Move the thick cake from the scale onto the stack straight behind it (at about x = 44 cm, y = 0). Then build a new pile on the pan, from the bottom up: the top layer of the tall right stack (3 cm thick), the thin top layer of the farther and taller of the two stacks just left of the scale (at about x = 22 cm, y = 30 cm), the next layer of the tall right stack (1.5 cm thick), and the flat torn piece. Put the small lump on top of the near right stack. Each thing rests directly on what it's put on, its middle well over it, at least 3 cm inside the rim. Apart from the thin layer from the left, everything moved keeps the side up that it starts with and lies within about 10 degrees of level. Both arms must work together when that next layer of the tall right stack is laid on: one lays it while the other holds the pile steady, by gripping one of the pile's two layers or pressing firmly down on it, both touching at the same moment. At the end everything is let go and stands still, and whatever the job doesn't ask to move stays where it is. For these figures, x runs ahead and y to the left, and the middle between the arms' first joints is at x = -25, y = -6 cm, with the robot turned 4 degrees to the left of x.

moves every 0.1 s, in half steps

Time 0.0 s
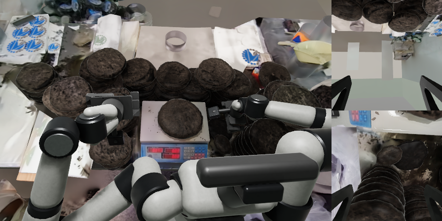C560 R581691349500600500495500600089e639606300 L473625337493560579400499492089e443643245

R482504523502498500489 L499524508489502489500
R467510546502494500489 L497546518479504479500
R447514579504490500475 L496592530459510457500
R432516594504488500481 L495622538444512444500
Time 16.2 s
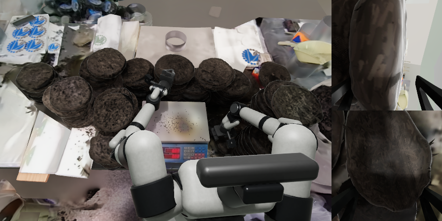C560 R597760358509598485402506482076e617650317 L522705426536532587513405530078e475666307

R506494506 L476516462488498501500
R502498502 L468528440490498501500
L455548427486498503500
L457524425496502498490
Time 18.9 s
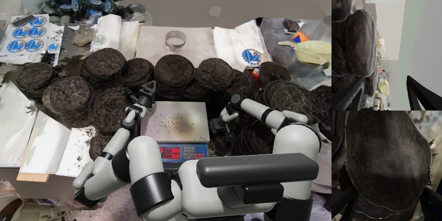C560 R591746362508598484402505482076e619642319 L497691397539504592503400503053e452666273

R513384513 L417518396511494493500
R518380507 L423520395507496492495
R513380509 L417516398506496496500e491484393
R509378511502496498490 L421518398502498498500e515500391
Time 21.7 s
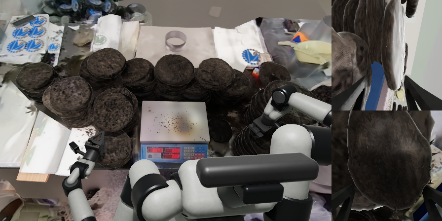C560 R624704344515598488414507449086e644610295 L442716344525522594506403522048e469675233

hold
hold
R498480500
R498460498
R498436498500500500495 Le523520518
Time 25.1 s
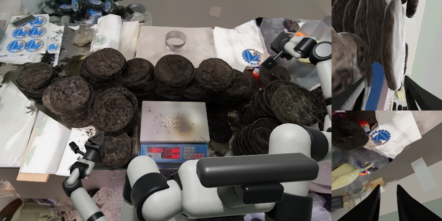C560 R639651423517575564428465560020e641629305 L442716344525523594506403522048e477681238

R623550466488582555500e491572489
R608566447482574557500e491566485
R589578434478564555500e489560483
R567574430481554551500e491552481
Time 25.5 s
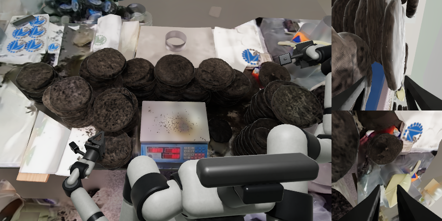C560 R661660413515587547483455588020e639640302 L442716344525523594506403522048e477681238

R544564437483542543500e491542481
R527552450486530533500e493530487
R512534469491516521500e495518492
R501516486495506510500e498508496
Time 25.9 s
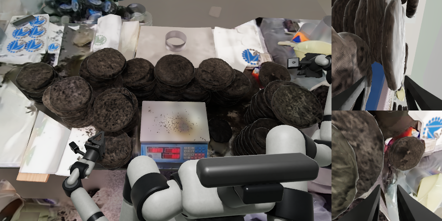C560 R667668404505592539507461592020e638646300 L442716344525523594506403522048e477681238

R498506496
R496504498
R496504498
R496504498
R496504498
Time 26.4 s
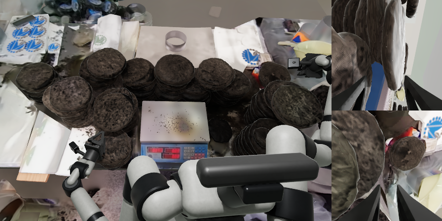C560 R667668404505592539507461592020e638646300 L442716344525523594506403522048e477681238

R496502498
hold
hold
hold
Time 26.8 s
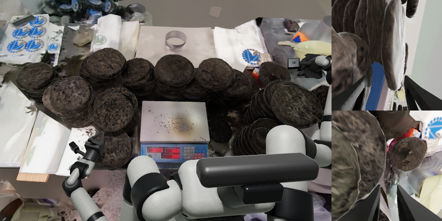C560 R667669404504592538508462592020e638646300 L442716344525523594506403522048e477681238

hold
hold
R508520495500500500486
R517538491500500500486
R515556493500500500490
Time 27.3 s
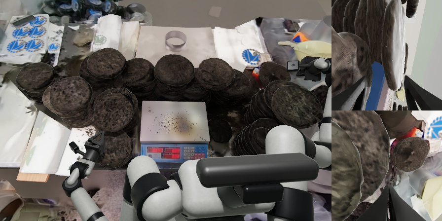C560 R668673403504593538509462592000e638647299 L442716344525523594506403522048e477681238

R510560497e507500486
R502556500e509496489
R506552496
R512524499
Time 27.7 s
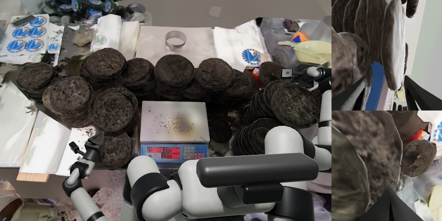C560 R667684403503593538508462592000e639648297 L442716344525523594506403522048e477681238

R506506500
R503496488
R502496474498500498500
R500500464
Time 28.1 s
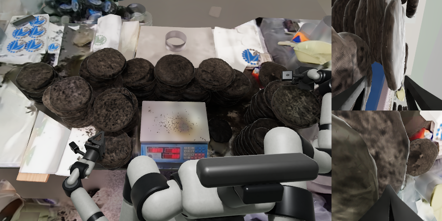C560 R668684400503593538509462592000e639650294 L442716344525523594506403522048e477681238

R498500464496500500500
R499504462494500500500e516496467
R501508460492502499500e518492465
R503508460492500497500
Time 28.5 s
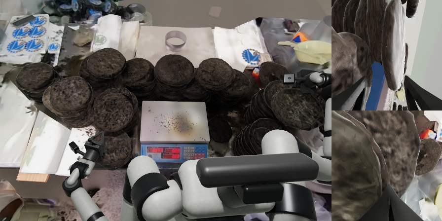C560 R667683394503593536509464593000e641651288 L442716344525523594506403522048e477681238

R499510458492500499500
R497512458492500499500
R497514460492500499500e510496467
R498512474494500500500e512490477
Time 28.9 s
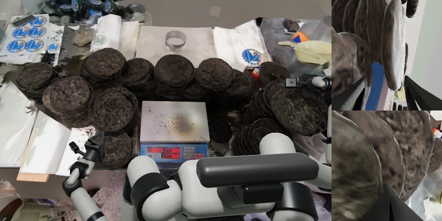C560 R666683387503594534510466593000e642652283 L442716344525523594506403522048e477681238

R501512486494500498500
R502486496500500498500
R502460500506498498500
R498442470522494497500
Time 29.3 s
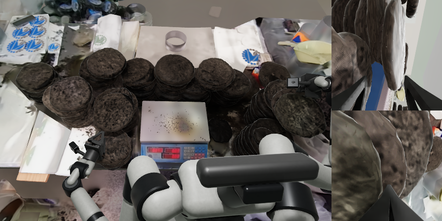C560 R667677386504593537509462592000e641653279 L442716344525523594506403522048e477681238

R494436443540490497500e476554414
R486480407544488501500e450578382
R483520389542486503500
R486520379546488503514
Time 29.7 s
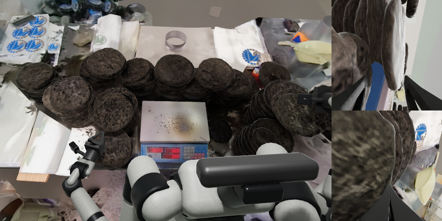C560 R665670368500576565501435576001e631666259 L442716344525523594506403522048e477681238

R488502383550488501505
R488502385550490501508
R490506383550494501500e391554451
R496514381550502503530e381556476
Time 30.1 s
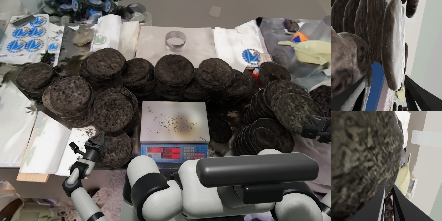C560 R662670344495549587496413549015e611676245 L442716344525523594506403522048e477681238

R504516382552510505526
R504536406548512503534
R501562426542510501521e421538549
R500572466528506504511e452530565
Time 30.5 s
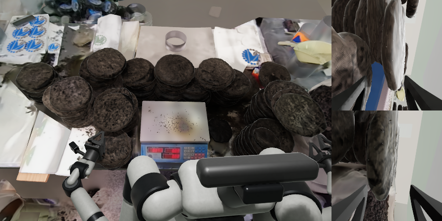C560 R663680326501520598501402520054e594684247 L442716344525523594506403522048e477681238

R498556502520502501500
R497520516510498497500
R499500510e501502512
R500496502
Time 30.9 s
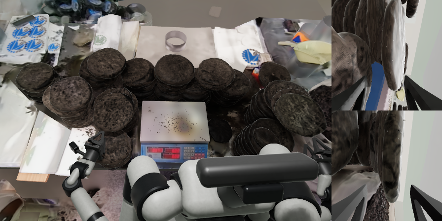C560 R663685327501513599501401513054e591686255 L442716344525523594506403522048e477681238

hold
hold
hold
hold
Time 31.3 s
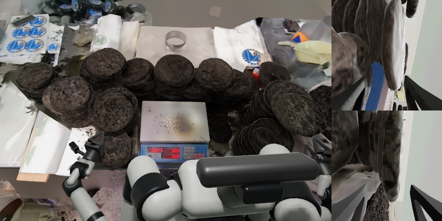C560 R663685327501513599500401513054e591686255 L442716344525523594506403522048e477681238

hold
hold
hold
R499498518
R498500534
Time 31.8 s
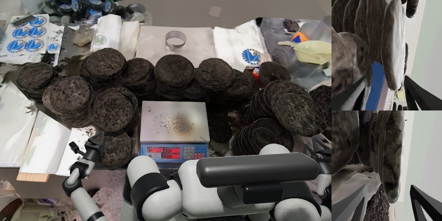C560 R663685328501514599500401514054e592686255 L442716344525523594506403522048e477681238

R499500546
R499498550e503502512
R499500546e502502504
R497500540
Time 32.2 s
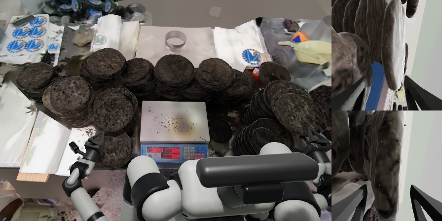C560 R662685338500513599500401513054e592687259 L442716344525523594506403522048e477681238

R503502518
R501494510
R502498502502500502460
R502498500502502502460
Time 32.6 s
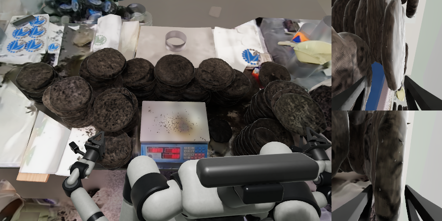C560 R662685340500514599500401514036e593687260 L442716344525523594506403522048e477681238

R500500500500502500461
R502504498500502500470
R500504500498500500470
R500504500498500500470
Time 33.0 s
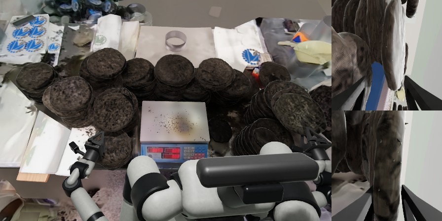C560 R662685340500513599500401513032e592687260 L442716344525523594506403522048e477681238

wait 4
R500492500
R500480500
R500470500e508496470
R502468498e510494469
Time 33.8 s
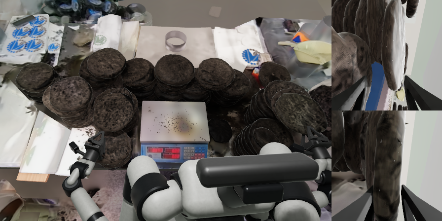C560 R662682340501515599500401515031e593687258 L442716344525523594506403522048e477681238

R502474496
R500484498
R500490498
R500488498
R500488498
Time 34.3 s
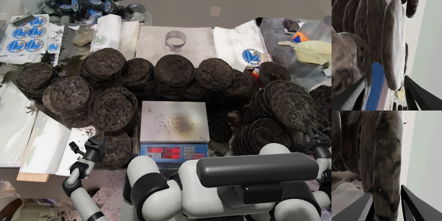C560 R662681340501515599500401515030e594686256 L442716344525523594506403522048e477681238

R500488498
R500492498
R500494498
R500494498
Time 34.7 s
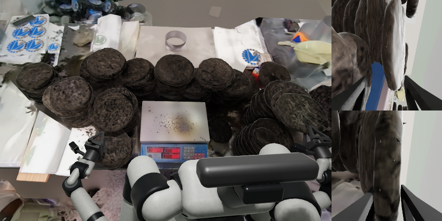C560 R662681340501515599500401515030e594686256 L442716344525523594506403522048e477681238

R500496500
hold
hold
hold
R478482503504490500490
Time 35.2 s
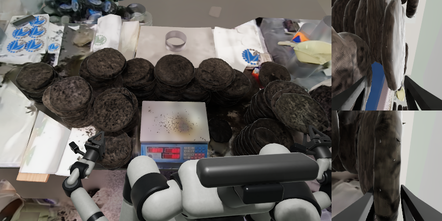C560 R662680340500514599500401514029e595686255 L442716344525523594506403522048e477681238

R455466507508480501490
R420470521502458498490
R396480533498440496490
R383480538496434494490
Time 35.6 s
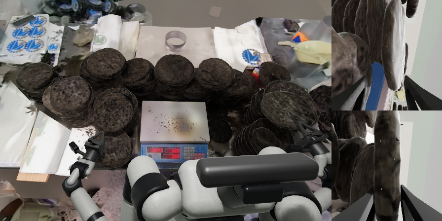C560 R646677344471516594495401515029e602683249 L442716344525523594506403522048e477681238

R392482533494438496490
R386488530496440496490
R374490532498440496490
R368502527498450498490
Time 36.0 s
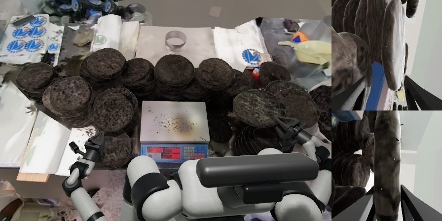C560 R623679350437523575486403518029e614678248 L442716344525523594506403522048e477681238

R368502525500460498490
R368514523502472498490
R368526521502482498490
R372526522504490500490
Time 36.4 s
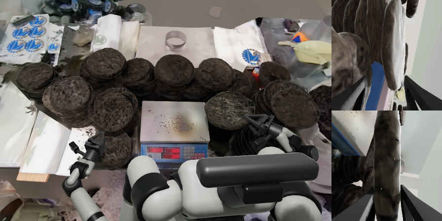C560 R596686353425528560478404518029e610681251 L442716344525523594506403522048e477681238

R374524522504490502490
R372524524504490502490e429532519
R372522524504492502490
R370520523506492504490
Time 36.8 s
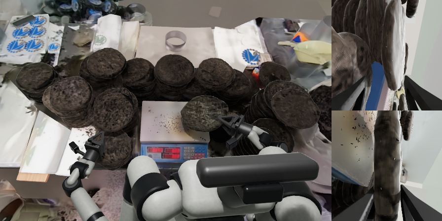C560 R570696356422532554474405519029e595687254 L442716344525523594506403522048e477681238

R370518523506490504490
R394518521506492504490e432512526
R418514521506494504490e453506521
R459514513506496506490
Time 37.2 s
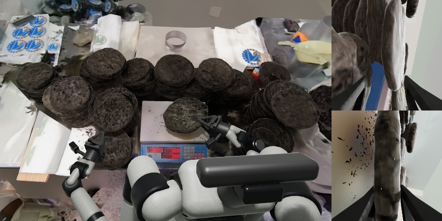C560 R552704358420532551473405517029e583690257 L442716344525523594506403522048e477681238

R481520511506498506490
R492512505
R494500506e512500499
R491510507498500496490e530498494
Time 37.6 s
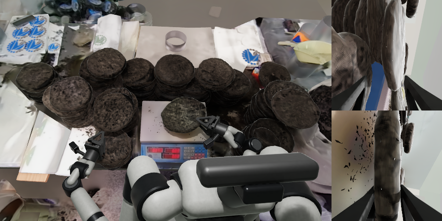C560 R551706359419528551476404515029e580690258 L442716344525523594506403522048e477681238

R489522507495500492490
R488532505493498489514
R490542505493498485507
R490550503491498485522e528498500
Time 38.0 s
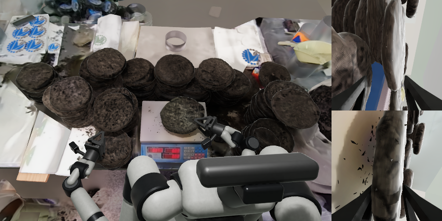C560 R550712360422537550469407519039e583690258 L442716344525523594506403522048e477681238

R485526507494500494515e532498500
R488510503498496496508
R494502506
R494496506
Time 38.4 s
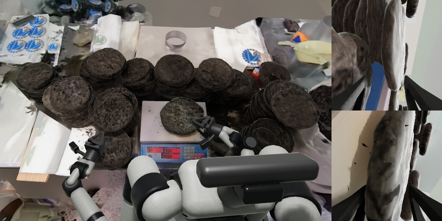C560 R549715360422540549466408521051e586690258 L442716344525523594506403522048e477681238

R494496504
R494496504
R494496504
R494496504
R496498502
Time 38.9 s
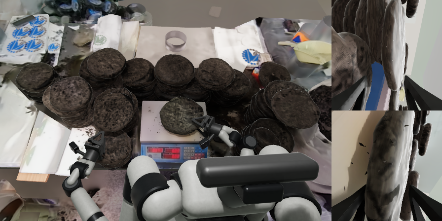C560 R548715361422539549466408521051e587690258 L442716344525523594506403522048e477681238

hold
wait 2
R517500489500504500500 L503496512
R533500480500508500500 L507490522
R550490471502510502500 L513490539
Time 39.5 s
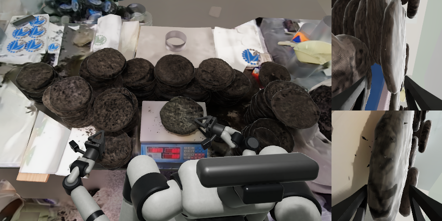C560 R552714360424539552467408521051e587690256 L442716346525524594506403523048e477681240

R552488465500510504500 L517494549e511518541
R550442475504510506500e527488458 L517496551e511518543
R547408485505510508500e532486464 L515496547
R575416491507512509500 L510502525
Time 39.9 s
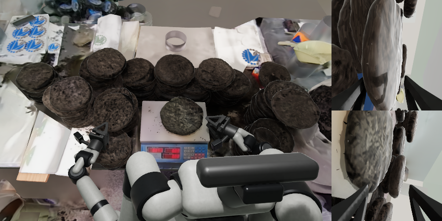C560 R563699357425531559475405518051e592688249 L445714355526522594506402521048e478684246

R597440488507516509500 L501504508
R615464486505518508500 L500504500500500500460
R617472486507518511500 L500502500500500498460
R623480486507518511500e520492499 L502500502500500498467
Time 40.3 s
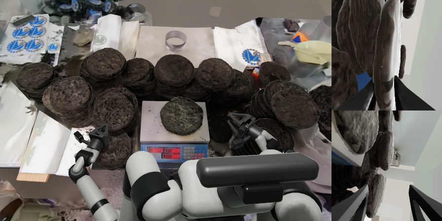C560 R586689355432522570483402514051e598685247 L445714355526521594506402521022e478684247

R619476486509516511500e524492504 L502502502498500500479
R623474486509518511500 L502502500498500500479
R623472486509520509500 L502504500498500500480
R624480478506526506500 L504486496502500500490
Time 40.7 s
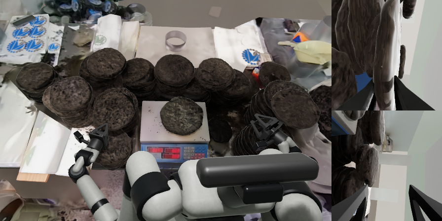C560 R611684352441512580493401509051e602683247 L445714355526522594505402521021e478684247

R624486474504530504500 L506466494506500498490
R623494464502538502500 L506454494510500497490
R625502458498544502500 L501456490510498499481
R626510450494552502500 L501474488506500498483
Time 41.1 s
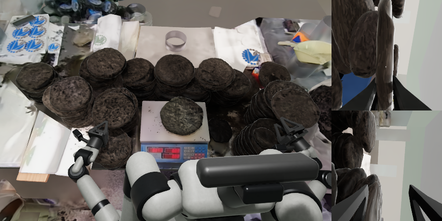C560 R636681347464510593495400508051e601682245 L446707355525518595505402517018e480684246

R626518442492556501500 L500484494504500498483
R614528447492550499500e451518519 L500490498502500498483e508504507
R607540457492544499500e463520542 L498490500e509504509
R580542479498528502500 L498490498
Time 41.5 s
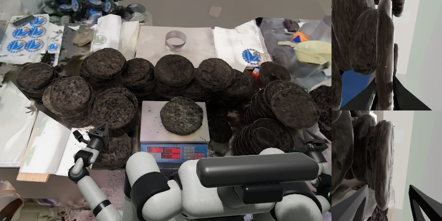C560 R658686338496514599500401514051e594685248 L446707354526517595504402517018e481685246

R555536494500514500500 L496490500
R530522496498506500500 L496492500
R510506495 L500494500
R502500496 L500494502
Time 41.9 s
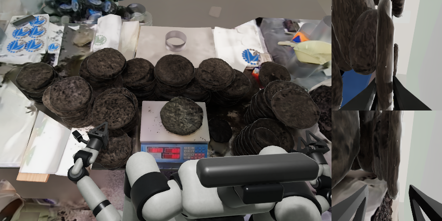C560 R664690338501514599501401514051e595685251 L446707354526518595504402517018e481685246

R502500494 L500496502
R502500494 L500496502
R502500494 L500496502
R500502496 L500496502
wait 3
R501500516 L518482497508502499490
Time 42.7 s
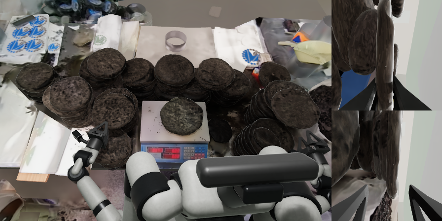C560 R664690337501514599501401514051e596685251 L446706354526517595504402517018e481685246

R502500534 L538466495514506497490
R501498550 L585464494512526495490
R500498560 L613476493506542496490
R502498554 L635484497502550498490
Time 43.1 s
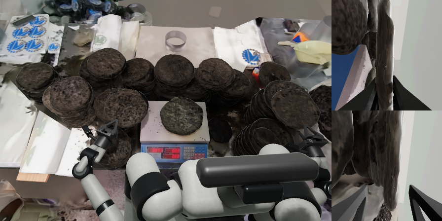C560 R663690346500514599501401514051e597686256 L463699354544508589503400508018e482685245

R503496552 L636484499500550500490
R504498530 L634492501498544502490e462486493
R503500512 L634498503498540502490e460484495
R504504502500502500460 L630508503498532504490
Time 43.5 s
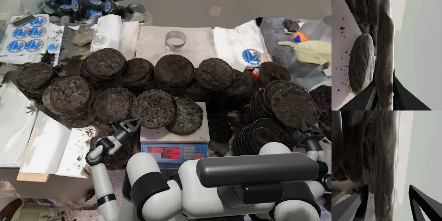C560 R663689351500513599500401513043e598686259 L490697354569509572506400506018e477683245

R504508502500502500460 L630518503494526506490
R504506502500502500465 L618516506496520506490e485496509
R504506500500502502482 L606514509498516504490e477494513
R504510500498502502483 L564528502498512506490
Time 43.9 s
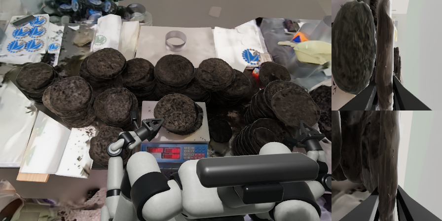C560 R663689351500512599499401512018e598686259 L513700356577513562510401508018e475683247

R502510500498502502483 L532538500496506506490
R504498500 L508544501496502506490
R504488500 L508546497496500504490e484492501
R504480500 L506542496496500504490e480490501
